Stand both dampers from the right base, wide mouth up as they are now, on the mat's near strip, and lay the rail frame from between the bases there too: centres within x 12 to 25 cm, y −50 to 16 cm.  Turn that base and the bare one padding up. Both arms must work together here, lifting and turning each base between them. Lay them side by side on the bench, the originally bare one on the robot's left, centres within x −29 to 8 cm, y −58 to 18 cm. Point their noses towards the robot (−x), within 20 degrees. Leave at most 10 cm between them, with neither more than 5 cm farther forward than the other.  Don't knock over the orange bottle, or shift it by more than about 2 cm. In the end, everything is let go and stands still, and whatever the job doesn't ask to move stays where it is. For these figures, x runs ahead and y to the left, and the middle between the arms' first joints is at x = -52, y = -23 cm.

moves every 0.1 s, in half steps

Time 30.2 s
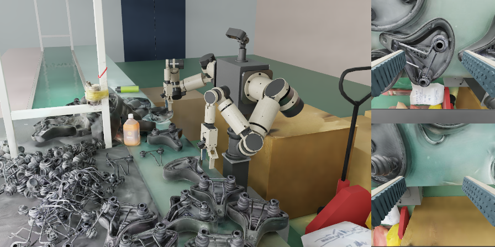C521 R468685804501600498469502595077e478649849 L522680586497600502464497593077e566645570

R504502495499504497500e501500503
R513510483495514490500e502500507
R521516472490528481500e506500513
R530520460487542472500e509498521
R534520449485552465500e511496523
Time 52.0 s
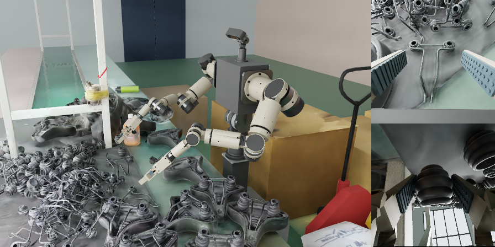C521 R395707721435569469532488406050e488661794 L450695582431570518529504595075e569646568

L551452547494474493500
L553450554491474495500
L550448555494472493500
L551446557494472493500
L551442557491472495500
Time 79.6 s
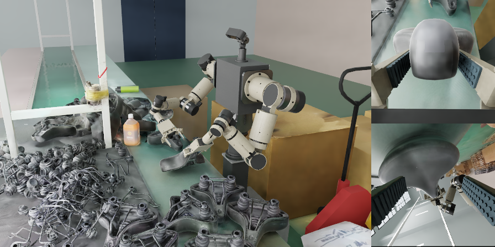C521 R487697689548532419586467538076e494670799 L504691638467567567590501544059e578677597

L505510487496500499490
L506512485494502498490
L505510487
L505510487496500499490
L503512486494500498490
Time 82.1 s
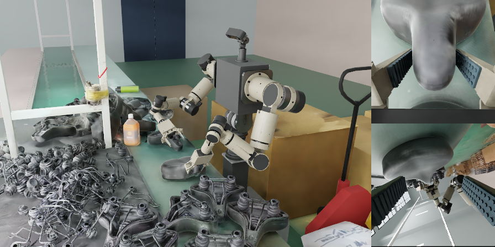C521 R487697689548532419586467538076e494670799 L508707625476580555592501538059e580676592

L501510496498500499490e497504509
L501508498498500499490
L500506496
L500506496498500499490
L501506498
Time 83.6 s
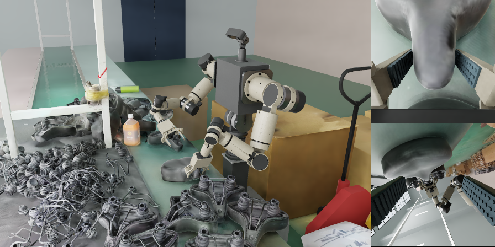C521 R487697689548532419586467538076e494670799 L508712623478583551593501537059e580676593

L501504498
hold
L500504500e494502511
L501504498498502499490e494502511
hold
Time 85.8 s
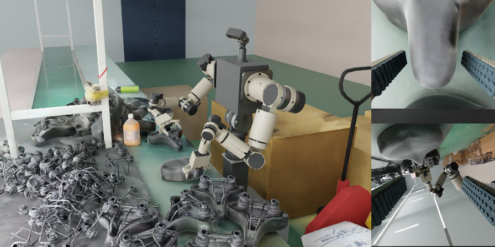C521 R483685702550516415585472544076e494673809 L508714622482588543593500537076e576676595

R497496508 L499502502485500494500
R497498501 L499504502476500491500
L497502503476500491500
L497502503476498491500
L497502503474500490500
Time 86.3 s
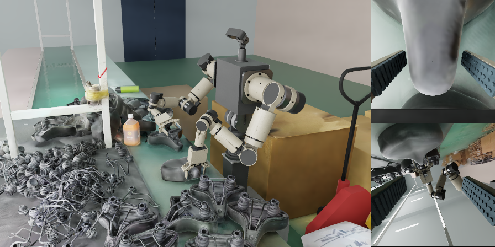C521 R483685703549516414585472544076e494673810 L508715623491597523593500538076e569673599

L497502503474500488500
L497500501485500494460
L497498501497500501460
L500500500500500500460
L500500500498500499460
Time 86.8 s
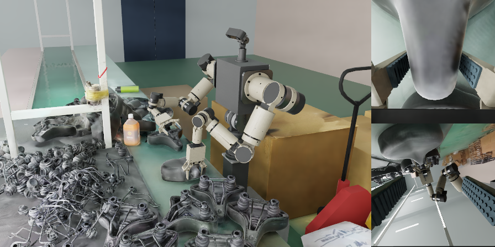C521 R483685703549516414585472544076e494673810 L508715623495599514593500538059e564671601

L498498499497500501460
L498498499499500502460
L497494509500488500490
L493488519500476500490
L492488521500478500490
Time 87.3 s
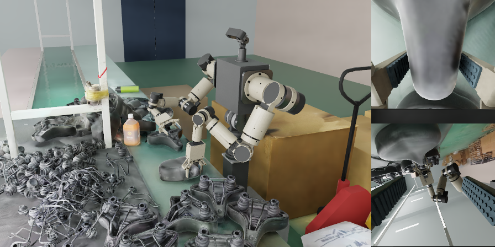C521 R483685703549516414585472544076e494673810 L507713625493599513588500548059e564671605

L492494523500474500490
L491498524500468500490
L493500525500466500490
L493500525500466500490
L493500525500468500490
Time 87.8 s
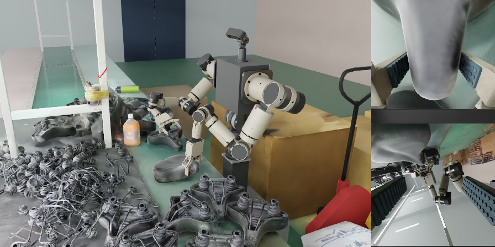C521 R483685703549516414585472544076e494673810 L505713631490599511571500570059e562673613

L491500524499466502490e499502521
L491498524499466502490e498502516
L492498521500468500490
L492500523500466500490
L494500523500466500490
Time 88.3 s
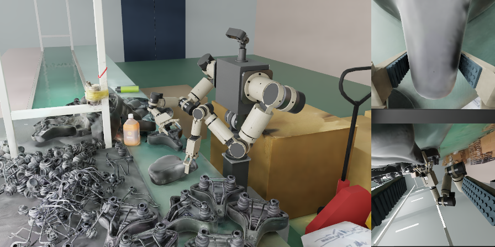C521 R483685703549516414585472544076e494673810 L502713638487599506541500591059e562673621

L494500523500466500490e494498515
L491498524500466500490e493496508
L491498520499468502490
L492498523499466502490
L494500523500466500490
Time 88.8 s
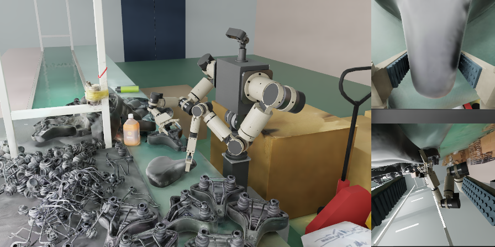C521 R483685703549516414585472544076e494673810 L500713644485599501508501600059e560673628

L494500523502466501490e490492505
L492498523500466500490e486490497
L491498520498466499490
L491498524499466502490
L492498523499466502490e490490511
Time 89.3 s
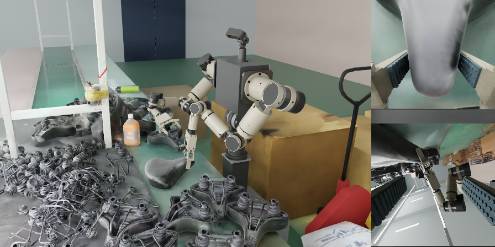C521 R483685703549516414585472544076e494673810 L498713649486599496478501598059e558671633

L492504523500466500490e487488501
L491508520500466500490
L495504513500482500518
L499500504500498500518
L500498500499500502516
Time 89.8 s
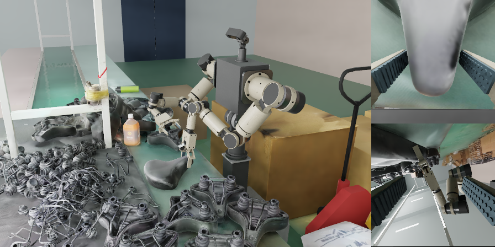C521 R483685703549516414585472544076e494673810 L497714654487599493458501591074e556668635

L500498500499500502505
hold
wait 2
R500480500 L502460501
R500458500 L504420501
R500452500 L462426510510506512500e461462467
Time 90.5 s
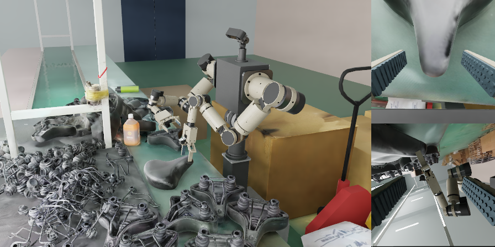C521 R483679703549516414585471544076e493672810 L496704655485599495459498591076e553665636

R500452500 L427440514518514521500e463466437
R500452500 L421442505517516523500
R500450500 L422442510519516524500
R500472500 L458468504510508514500
R500496500 L494494500e494492481
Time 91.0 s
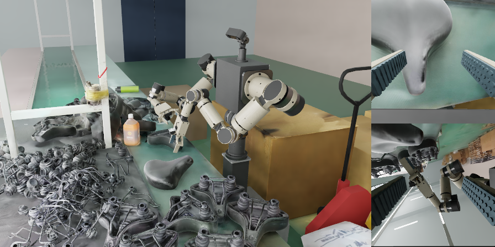C521 R483668703549516414585472544076e491671811 L480692657469594511471480594076e547659626

Le495494483
hold
hold
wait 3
L499502502e500500500
L496510511501508503500e504506500
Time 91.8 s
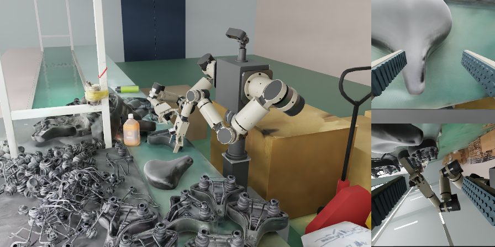C521 R483668703549516414585472544076e491671811 L480692658468594512473479594076e548659624

L495520526502518505500e511516500
L494530538505524508500e519524501
L493536548507530511500e525532501
L496540556505536515500e529534502
L499542566508540518500e536540500
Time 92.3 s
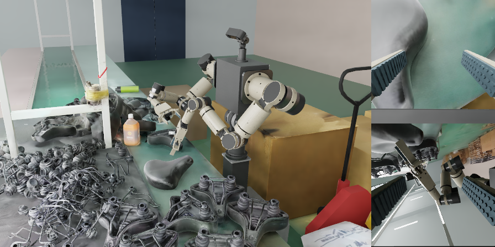C521 R483668703549516414585472544076e491671811 L478701671463589527504472596076e554666624

L503542572508540520500e540542502
L508538577508542524500e545544504
L515534580509542529500e550544503
L520530580508540531500e552542504
L525524577508540531500e553538507
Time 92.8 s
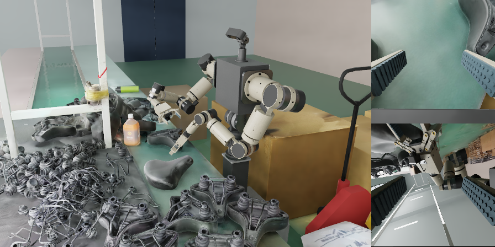C521 R483668703549516414585472544076e491671811 L480709693456574551550473582076e567678625

L527516576507536532500e553534507
L531510573507532532500e553532507
L532506565507528532500e553528507
L532500557507522532500e551526506
L533496550506520530500e547520507
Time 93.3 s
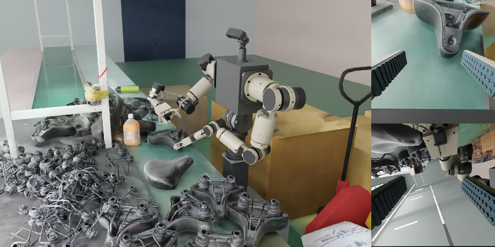C521 R483668703549516414585472544076e491671811 L488710712451554568577490563076e580686627

L527494542504516523500e536514507
L522494532504510518500e530512505
L518494521503508516500e525508503
L510498512501504509500e515504501
L504500506e504502500
